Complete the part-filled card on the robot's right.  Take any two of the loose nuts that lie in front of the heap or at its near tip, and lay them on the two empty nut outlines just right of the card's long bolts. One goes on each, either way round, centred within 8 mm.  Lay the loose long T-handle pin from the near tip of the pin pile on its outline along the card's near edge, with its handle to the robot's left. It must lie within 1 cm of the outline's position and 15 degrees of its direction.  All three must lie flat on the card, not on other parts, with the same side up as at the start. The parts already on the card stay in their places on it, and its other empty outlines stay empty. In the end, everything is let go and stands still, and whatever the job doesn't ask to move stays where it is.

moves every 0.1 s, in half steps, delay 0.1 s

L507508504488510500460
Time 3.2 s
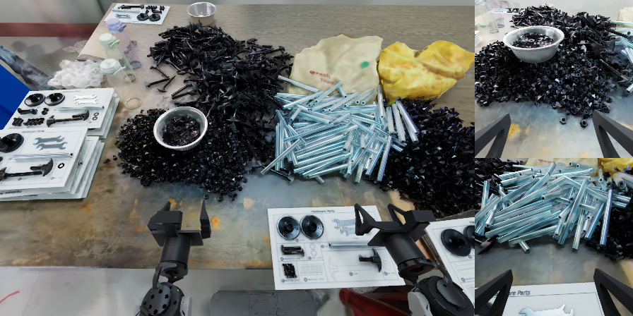C562 R591626280500539592600501499089e585611122 L464620280498534594600500502089e470612122

L512516508476520501460
L515512514472526503460
L512506518473526504477
L513508516472526506493
L512510515474524507500
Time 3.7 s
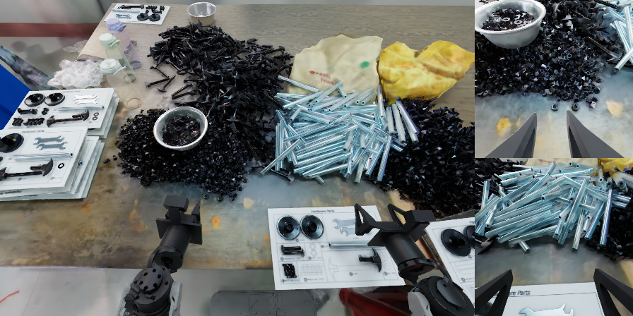C562 R591626280500539592600501499089e585611122 L468625282514556582598500483031e458613130

L513510513477522506500
L510512511477520506500
L508510510481518507500e322454570
L503510509480520508500e290428583
L500514507478520512500e279410599
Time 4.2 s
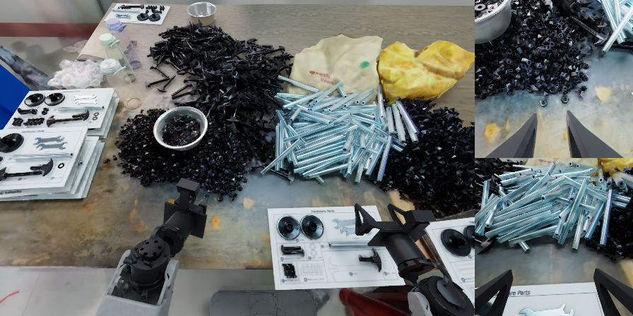C562 R591626280500539592600501499089e585611122 L473627284523567571595499470031e440612142

L500518507474524514500e275392620
L500520507471524515500e276374638
L494522506469526518500e284362650
L489524505465526520500e297352661
L484526506466526523500e310344670
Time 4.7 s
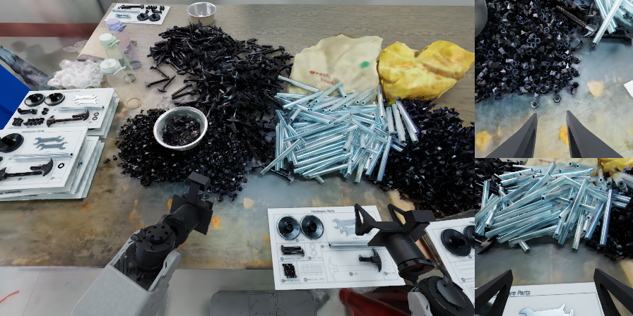C562 R591626280500539592600501499089e585611122 L478629286529573561591498459031e415602156

L478526507465526525500e328338672
L470526509464526526500e348336673
L465524510465524527500e368338669
L461524513467524529500e386338667
L460526510466524530500e399336668
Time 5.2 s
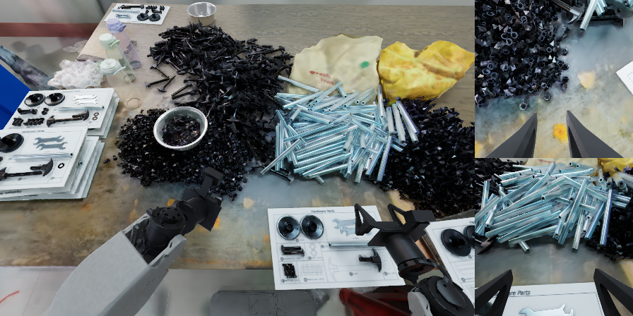C562 R591626280500539592600501499089e585611122 L483632286532582548585498447031e399589174

L457526510466524530500e410332670
L455526511465524532500e420326673
L451526513464524534500e429320678
L448528514464526536500e439316680
L444528516464526536500e448310686
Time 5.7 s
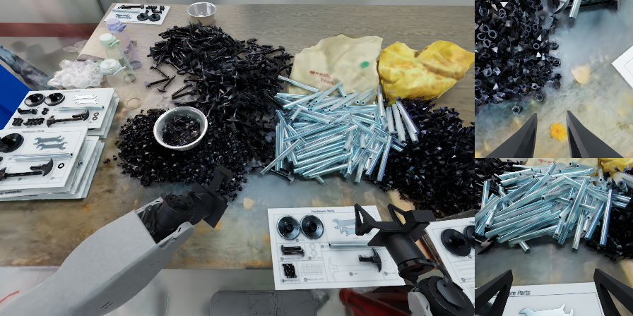C562 R591626280500539592600501499089e585611122 L486634286532586539580498440031e393580187

L441528517467528536500e453310677
L439530517470530535500e460314667
L435530519474534533500e462318657
L435530519476536530500e467324646
L434536524480538527500e473336636
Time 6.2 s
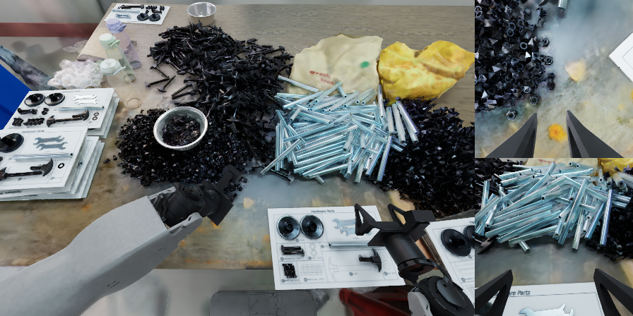C562 R591626280500539592600501499089e585611122 L488636286530590531574499433031e391572199

L436542528484538525500e482350627
L437546530485532523500e488368614
L439548532489528521500e492386603
L441548531490522519500e497402589
L446538531493518517500e497416574
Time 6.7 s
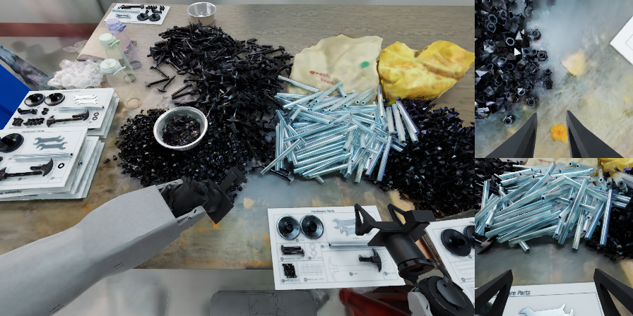C562 R591626280500539592600501499089e585611122 L488642287528593523566498425031e390562210

L451532530496514514500e501432560
L464526529498510511500e503450547
L475518527498506506500e504466534
L487508523e505484522
L503500517
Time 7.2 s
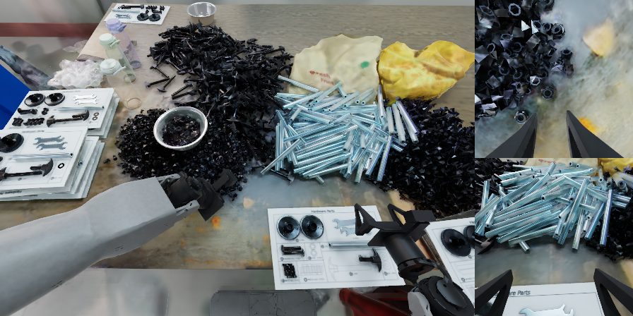C562 R591626280500539592600501499089e585611122 L480649289522596518562501422031e390554217

L507502507
L508504498
L507502497
L505500496
L504500498
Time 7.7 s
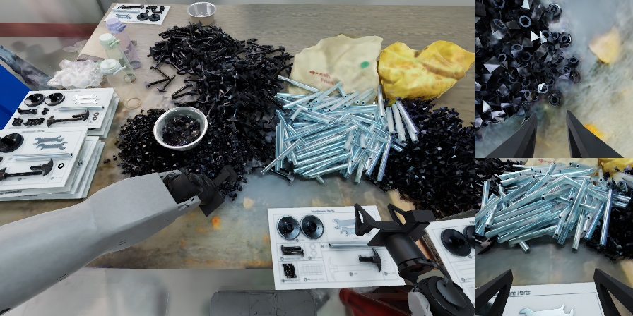C562 R591626280500539592600501499089e585611122 L481648292523595520562501422031e391554218

L504500498
L505500496
L502500497
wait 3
L505506503
L508514505
L510516507
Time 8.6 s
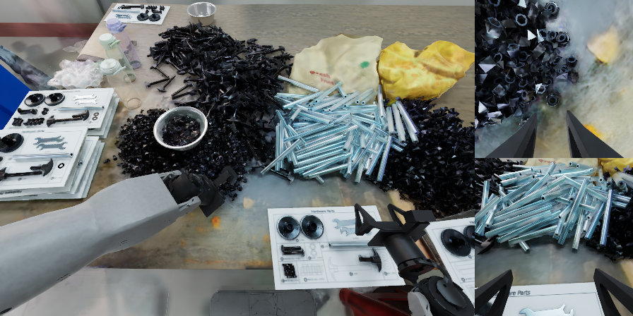C562 R591626280500539592600501499089e585611122 L481649291523595519562500421031e391554218

L510514507
L508510505
L506510506
L505512503
L502510504
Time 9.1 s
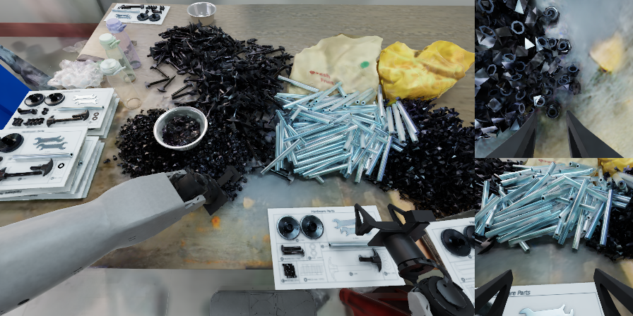C562 R591626280500539592600501499089e585611122 L483652293524595519562500421031e393556220

L503508502
L502506501
L502504501
hold
hold
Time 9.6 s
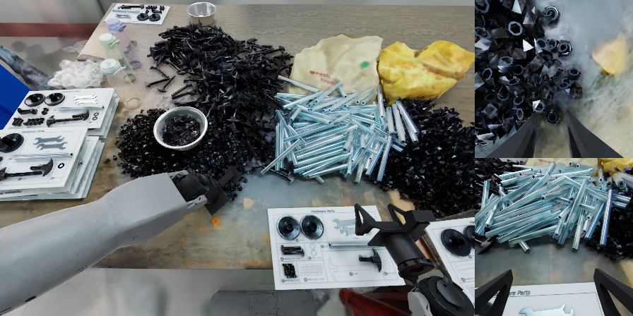C562 R591626280500539592600501499089e585611122 L484653293524595519562500421031e394557221

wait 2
L501504503
L502506501
L502504501502500501478
L500502500502500501478
L500502500500500500489
hold
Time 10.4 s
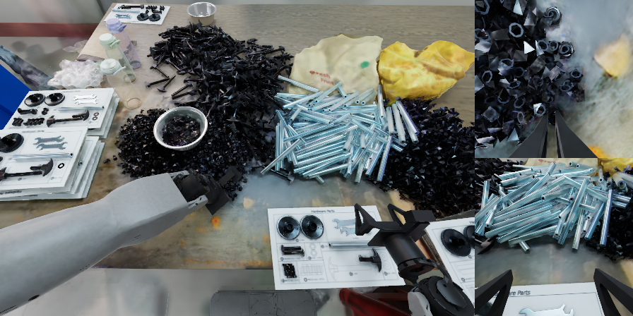C562 R591626280500539592600501499089e585611122 L484654294523595520562501421008e394558221

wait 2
L500492500
L501482498
L500466500
L500458500
L497468505
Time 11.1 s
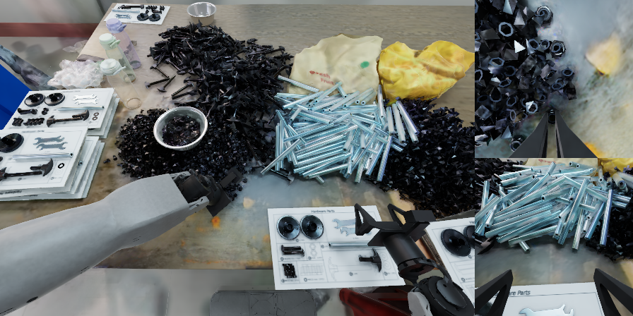C562 R591626280500539592600501499089e585611122 L485652292524596518561500421008e394557221

L493482510
L495494504
L496496502
hold
hold
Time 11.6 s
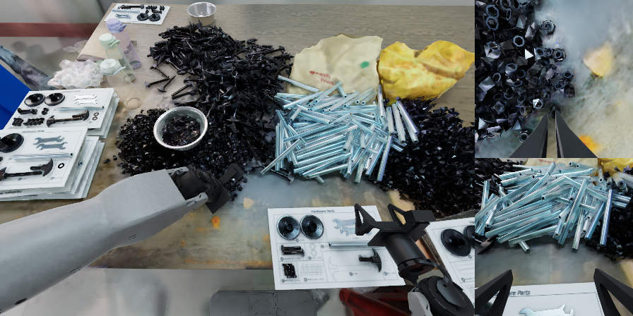C562 R591626280500539592600501499089e585611122 L485648293524595519561500421008e393556221

hold
hold
L500502500500500500525
L501504498500500500525
L502510497500500500514
L502514497
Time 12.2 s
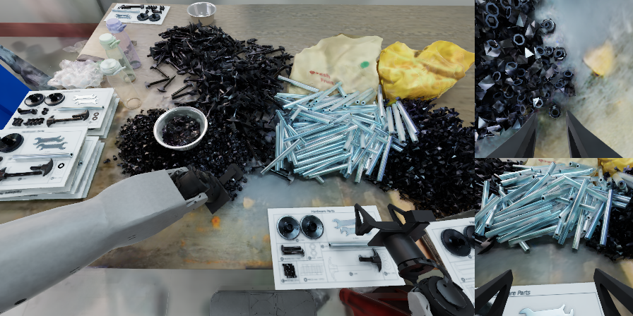C562 R591626280500539592600501499089e585611122 L485649293524595519561501421032e393556221

L503518495
L502522494
L502520494
L503518495
L507516497
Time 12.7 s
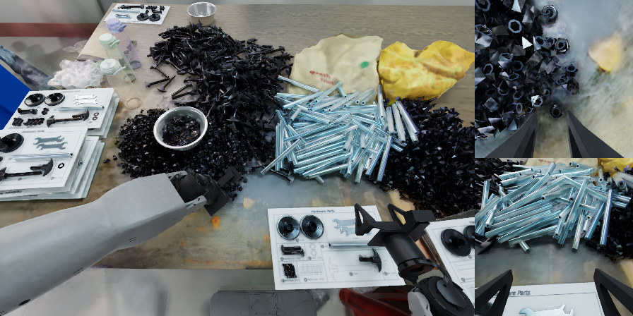C562 R591626280500539592600501499089e585611122 L484652292523595519562500422032e393557220

L506512499
L504510498
L504510498
L503508499
L504508498
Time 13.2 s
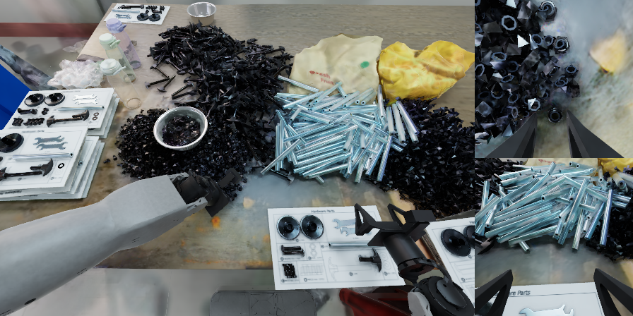C562 R591626280500539592600501499089e585611122 L484654292523595519562500422032e394557220

L504504498
L504504501
L504502501
L504502501
hold
hold
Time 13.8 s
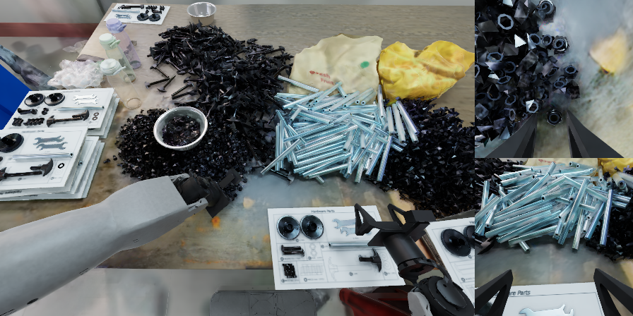C562 R591626280500539592600501499089e585611122 L484655292523595519562500422032e394558221

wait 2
L503502499
L506504502
L504502501500500500477
L502500501500500500477
L500500500500500500488
L500500500500500500494
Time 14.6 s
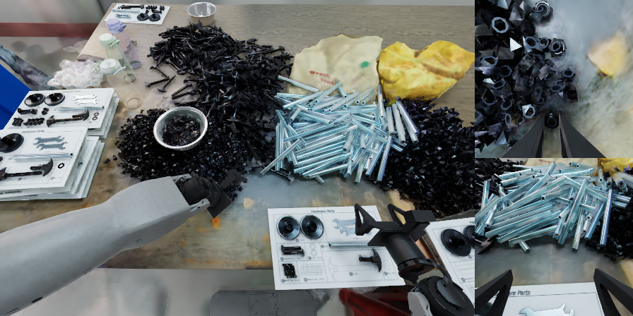C562 R591626280500539592600501499089e585611122 L485655292523595519562501421015e394558221

L499500502500500500494
L499500502500500500494
L500490500500500500504
L500482500
L500468500
L500458500
L497468505
L495484508
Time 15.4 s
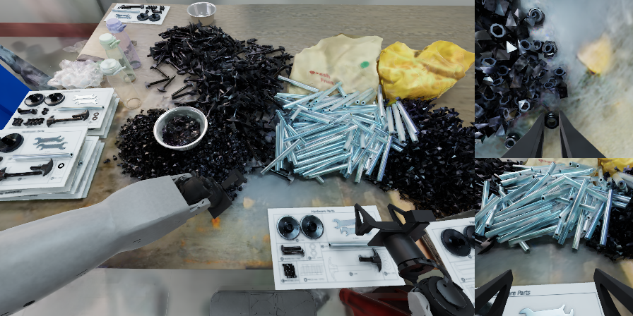C562 R591626280500539592600501499089e585611122 L486651291524595518561500421016e394557221

hold
hold
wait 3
R509498501 L505486496
R517496499 L509472494
R529496500 L533470479500506500500
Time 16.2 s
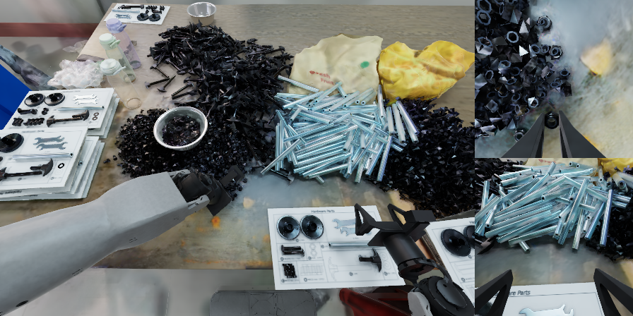C562 R592626280500539592600501499089e585611122 L486648290523596518562500421016e393556221

R539494502 L553468475503512499500
R529494503 L544478481501510498500
R528496501 L551488476501514498500
R533496500 L559494472500518500500
R538494501 L566492469500520500500
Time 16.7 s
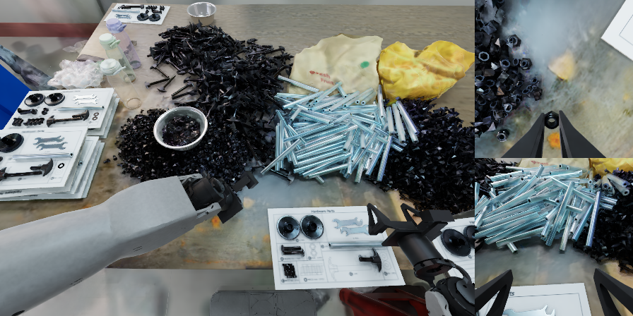C562 R600625280500539592600501499089e589611122 L495644286524596517555501417016e395556222

R544492502 L575492463499522497500
R539492502 L574492464501522498500
R537494502 L568494466503520499500
R541494503 L571494465501520498500
R541494503 L572494463500522500500
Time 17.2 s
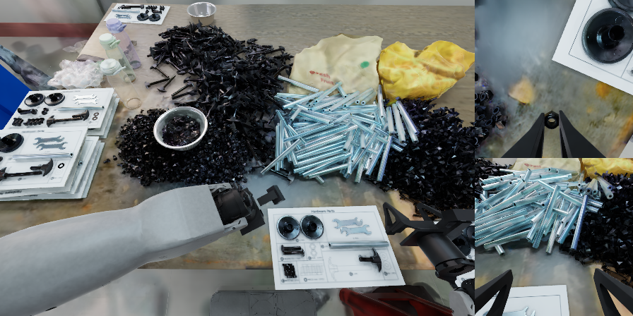C562 R610623280500539592600501499089e594611123 L511643277527596513540501409016e401559229

R541492503 L570492467500522500500
R539494502 L571486472503522499500
R539496502 L574486472504520498500
R539494502 L571488472504520498500
R540494505 L571494465501522498500
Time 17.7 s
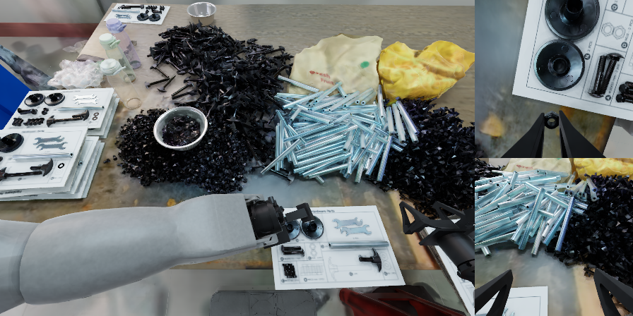C562 R621621281500539592600501499089e599611124 L527643268528596508524501403016e411558239

R540492505 L571496465500522500500
R540494505 L571494465500520500500
R541492503 L573492469501520498500
R537494502 L567496470501516498500
R528496501 L550498478501512498500
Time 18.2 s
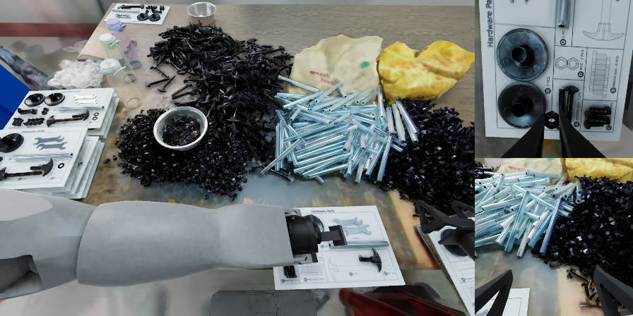C562 R631620281500539592600501499089e604611126 L543643258529596502507500400016e423558249

R522496503 L541504481501506498500
R519498500 L534508484
R515496503 L525510488
R515496503 L522512485
R511498502 L517514489
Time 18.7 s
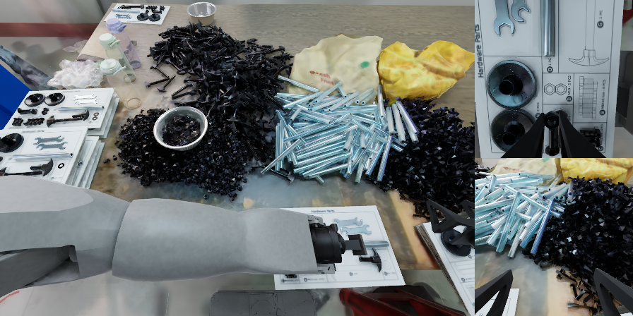C562 R636619281500539592600501499089e607610127 L552644254530595502503501400015e432561252

R511498502 L515512491
R509498501 L511512490
R509498501 L509514494
R506498502 L505510496
R503498502 L506506499
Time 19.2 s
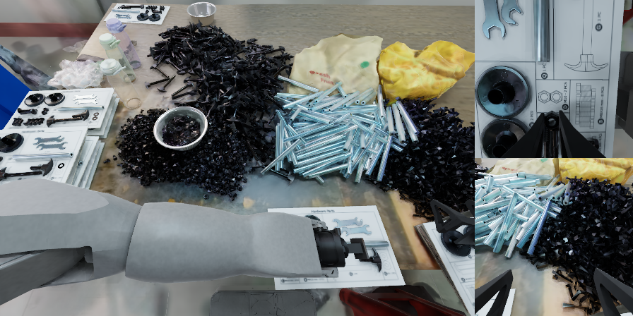C562 R638619281500539592600501499089e609610127 L554646252530595501503501400015e434563252

R503498502 L506506499
R503498502 L506506499
R504498501 L507508497
L504504498
L504502501
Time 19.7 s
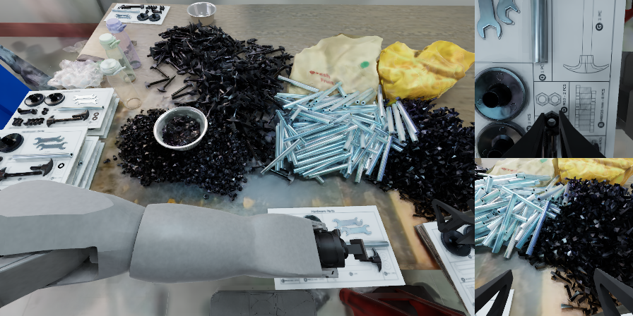C562 R639618281500539592600501499089e609610128 L554648252530596501503500400015e435564252

hold
hold
hold
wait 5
L502508497
L506516494
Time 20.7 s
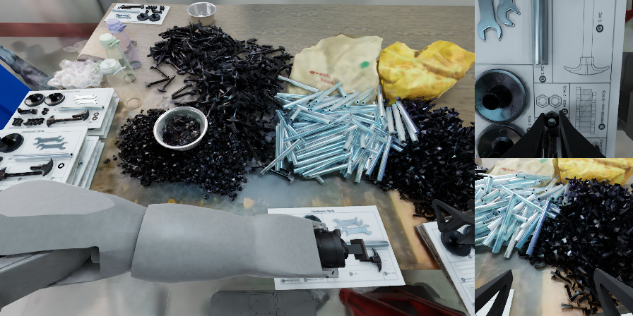C562 R639618281500539592600501500089e609610128 L555648252530595501503501400016e435565251

L507520493
L505520492e504528486
L505514496e501528484
L500518493
L500516493
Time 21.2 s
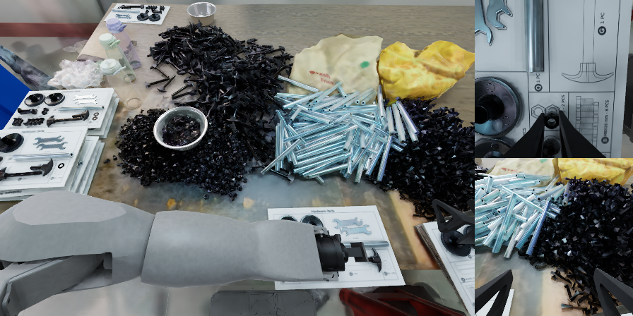C562 R639618281500539592600501500089e609610128 L557653250531595501503500400016e436569250

L500510500
L500508500
L503506499e501514491
L503504499e499514490
L497506493
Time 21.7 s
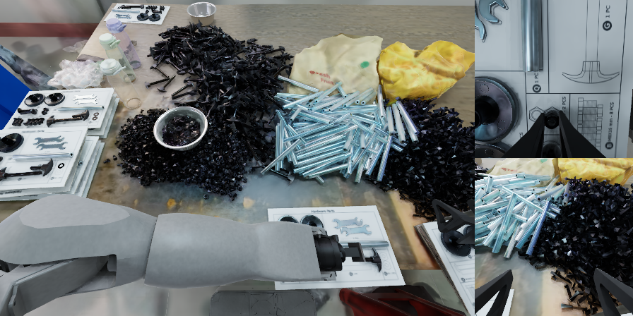C562 R639618281500539592600501500089e609610128 L557655251530595502503501400016e437570249

L498502496
hold
hold
hold
L497500501500500500514
L497500501500500500511
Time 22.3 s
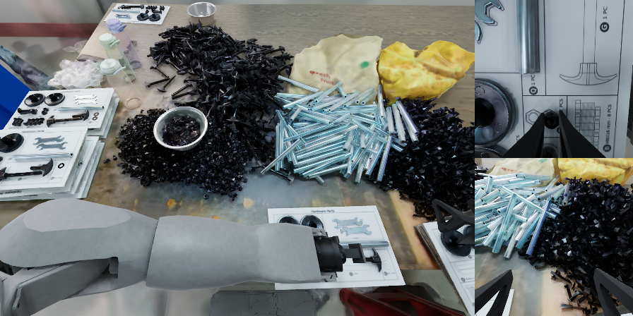C562 R639618281500539592600501500089e609610128 L557655250530595502503501400017e437571248

L500500500500500500507
hold
L496484502
L492470504
L480448516502490501509
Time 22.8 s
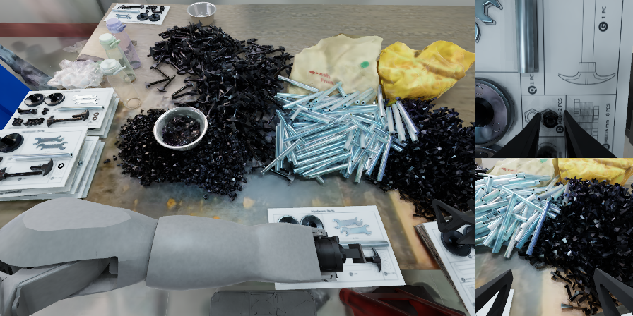C562 R639618281500539592600501500089e609610128 L556654249530595500502499400026e435569248

L469432525503480499509
L450444536503474499506
L435466541503472499500
L440488525499478502500
L436502520498476503500
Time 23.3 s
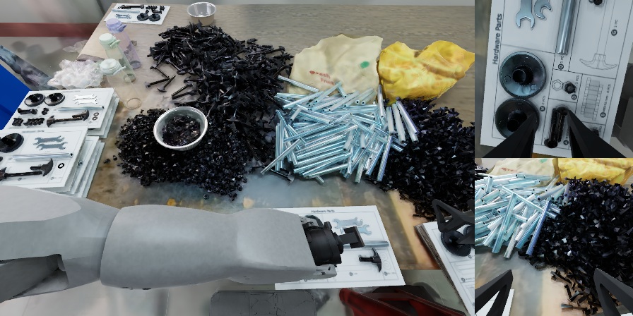C562 R639618281500539592600501500089e609610128 L548641257530595508521502402034e427562249

L436502525499472502500
L447502518498478499500
L445504521498476499500
L436504532500472500500
L443504525500476500500
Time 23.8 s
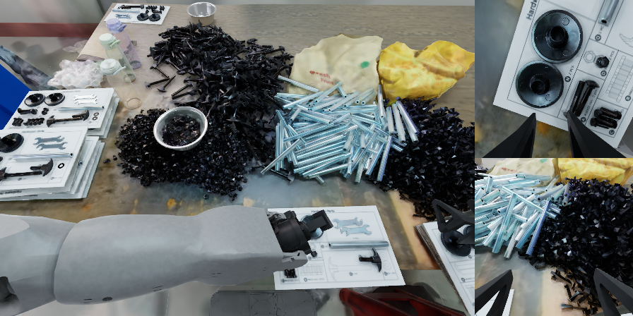C562 R639618281500539592600501500089e609610128 L533642263526596513541501409034e416562241

L440504525500476500500
L436502528498472499500
L445502526500476500500
L440504525500476500500
L438504529501472498500
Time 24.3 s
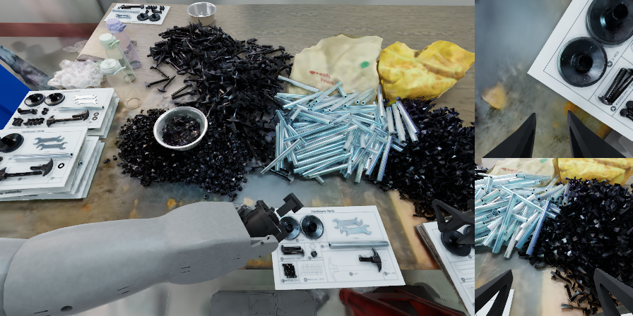C562 R639618281500539592600501500089e609610128 L518642271523596519561501420034e405561232

L443504525500474500500
L439504527499474502500
L437504530500472500500
L444502528501476498500
L442504527500476500500
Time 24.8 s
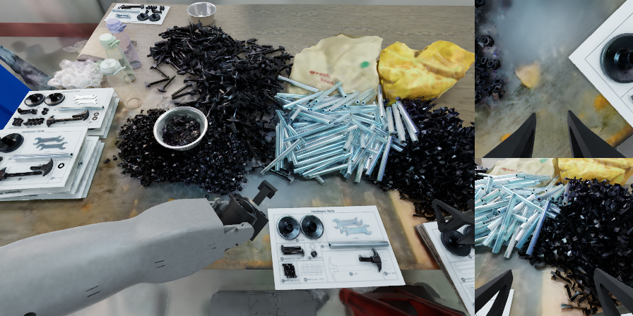C562 R639618281500539592600501500089e609610128 L506642277520595523575500434034e399560226

L433506530499472502500
L441504528502476501500
L440502530502476501500
L435504529500472500500
L442504527500474500500
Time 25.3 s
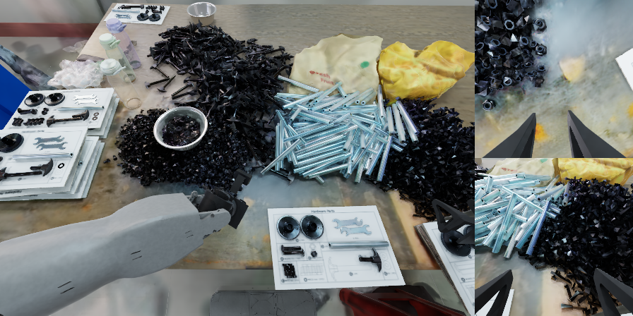C562 R639618281500539592600501500089e609610128 L492642284515595527587500451034e394557221

L438506529499476502500
L439508527500478500500
L450508525502482501500
L457512518500490500500
L465516513
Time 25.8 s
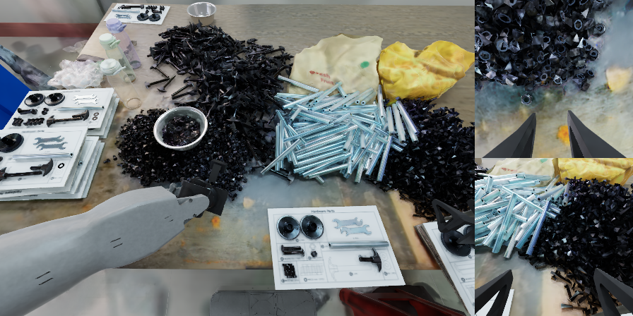C562 R639618281500539592600501500089e609610128 L479643291509595529595501468034e390555217

L471514512
L479516510
L483516508
L487516506
L492514504
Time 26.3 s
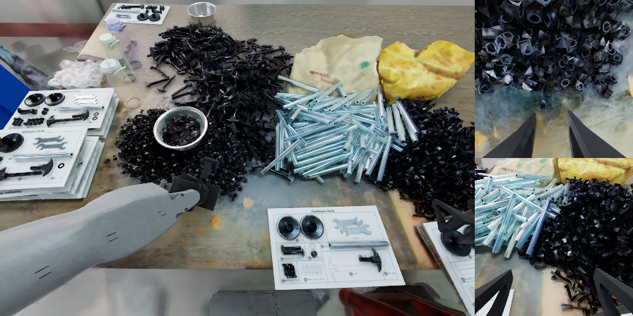C562 R639618281500539592600501500089e609610128 L473647294510595529595500469034e389555216

L494516501
L497512501
L498512499
L497510501
L499508502
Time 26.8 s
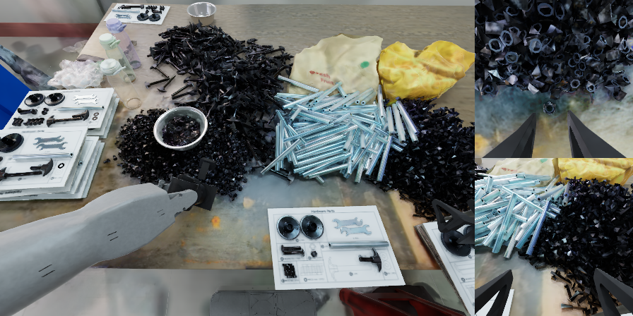C562 R639618281500539592600501500089e609610128 L472649294509595529595500469034e389555215

L500508500
L503506499
L503504499
hold
hold
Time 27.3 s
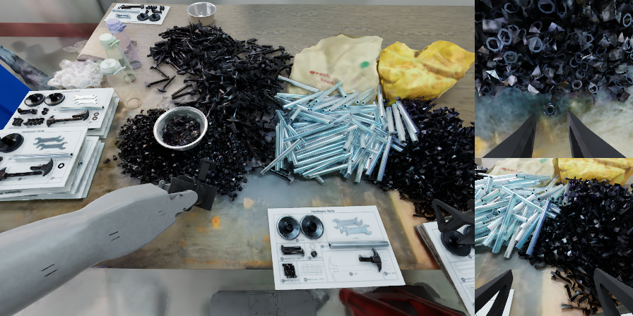C562 R639618281500539592600501500089e609610128 L472650295509595529595500469034e390556215

hold
L499508502
L498512503
L499516502
L500516500
